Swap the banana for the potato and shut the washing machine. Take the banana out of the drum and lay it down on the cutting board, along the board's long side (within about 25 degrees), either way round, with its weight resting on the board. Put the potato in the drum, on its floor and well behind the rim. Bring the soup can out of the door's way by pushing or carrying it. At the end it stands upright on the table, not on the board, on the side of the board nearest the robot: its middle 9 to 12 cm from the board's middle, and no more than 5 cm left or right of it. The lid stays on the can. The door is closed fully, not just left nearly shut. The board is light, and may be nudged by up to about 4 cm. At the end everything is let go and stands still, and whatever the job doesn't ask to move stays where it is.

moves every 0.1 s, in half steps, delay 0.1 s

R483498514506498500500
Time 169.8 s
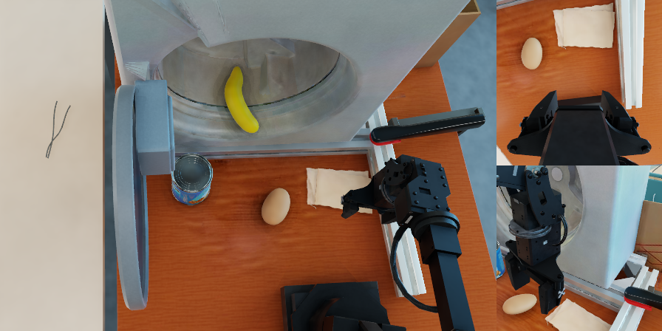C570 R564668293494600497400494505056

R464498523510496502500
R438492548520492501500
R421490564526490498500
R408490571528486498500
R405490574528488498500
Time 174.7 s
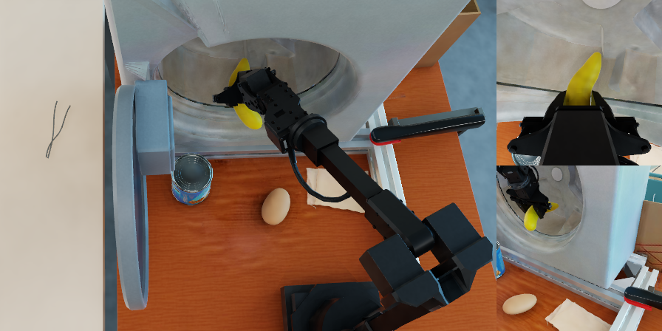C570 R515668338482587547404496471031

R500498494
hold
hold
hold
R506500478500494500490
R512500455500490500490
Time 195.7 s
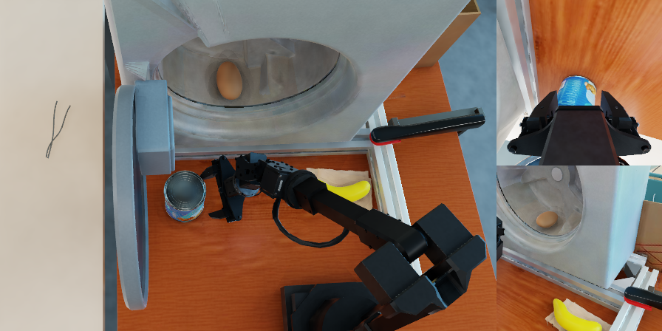C570 R509691304457590507468478592056

R501500516499476499500
R499502528499466499500
R502502540499466499500
R503506530499474499500
R501504521499482499500
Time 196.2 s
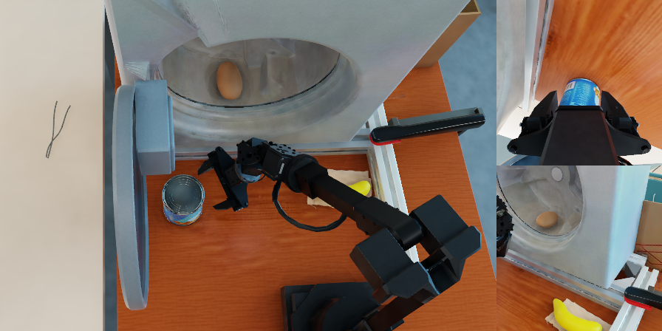C570 R509690308456590498449477583056

R501504507497490500500
hold
hold
R499504499
hold
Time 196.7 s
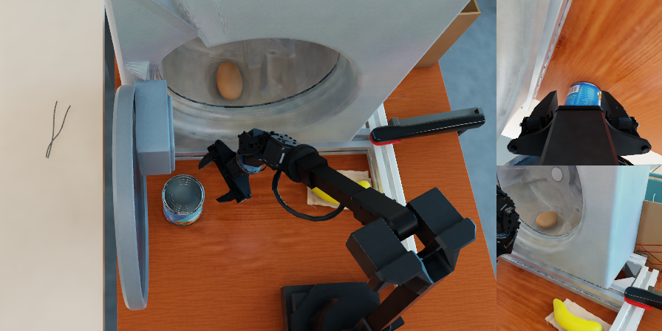C570 R509690310457590496444477580056

hold
hold
hold
R493500501503488497500
R487502501504478493500
R477504502509462492500
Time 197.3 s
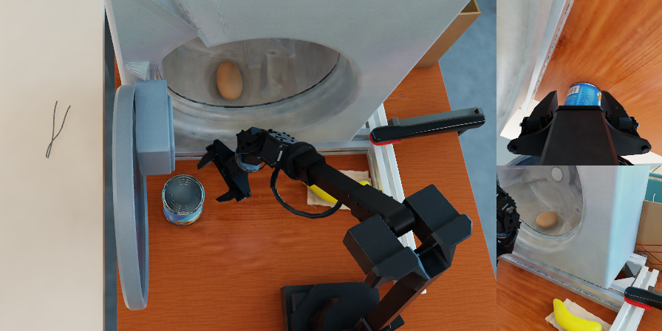C570 R509690311458591494441477577056

R469504502513448490500
R472504502509446492500
R474502502504448496500
R479500507503456500500
R483502505500462500500
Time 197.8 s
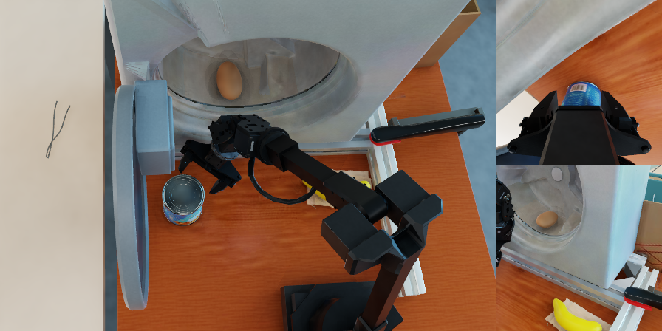C570 R502691311468593485413477543056

R489502497500474497500
R490502490501482499500
R491500481500490500500
R492500477
R508500476
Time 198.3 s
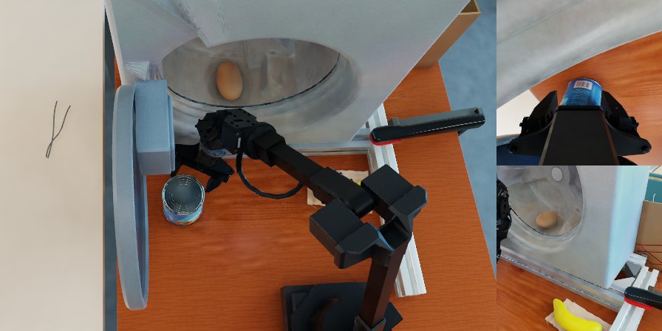C570 R499691310471594479406477526056

R522500479
R532498478
R533496482
R534496484
R534496484
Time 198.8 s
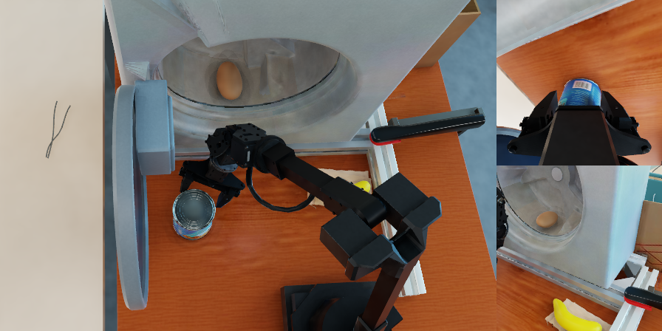C570 R505692303474594476405480524056

R530496485
R522496488
R501496499504488502500
R483498508504474502500
R473498512501466501500
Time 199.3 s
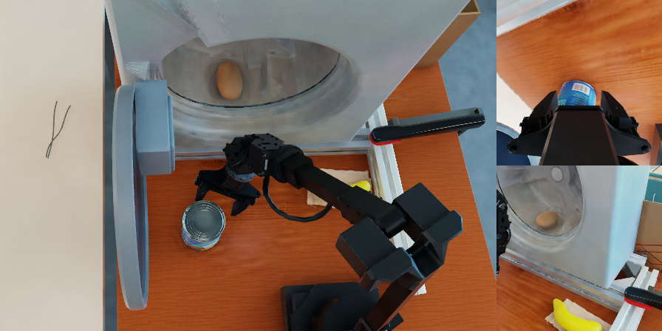C570 R509691301474594477404478519056

R469500513500464500500
R474502508501472499500
R483500505501480499500
R491500503500488500500
hold
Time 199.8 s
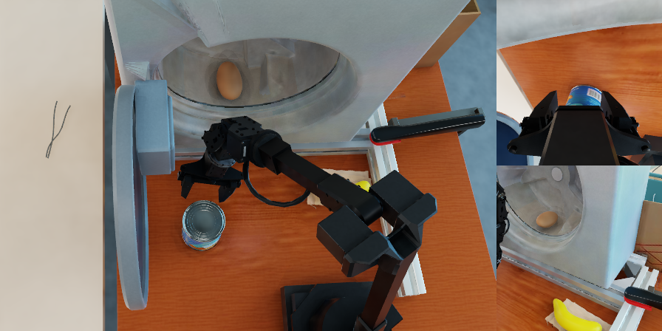C570 R504691303479594472403477497056

hold
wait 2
R496500496501486499500
R493500493501474499500
R488502487500462500500
R486500485500452500500
